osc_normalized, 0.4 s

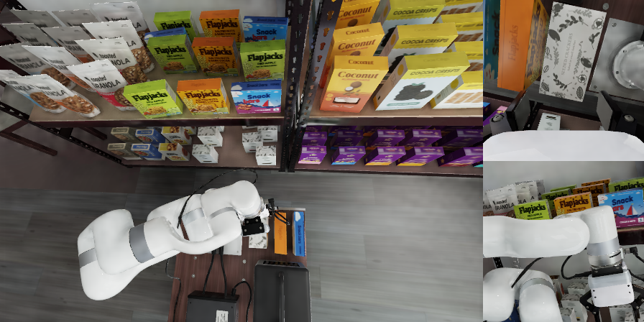R 57 -182 522, -11 -5 -99, -20 98 -2, 84. Camera 0 -250 1346, 32 16 -93, 5 -99 -15

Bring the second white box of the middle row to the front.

[0.419, 0.138, -0.209, -0.055, 0.307, 0.458, -0.96]
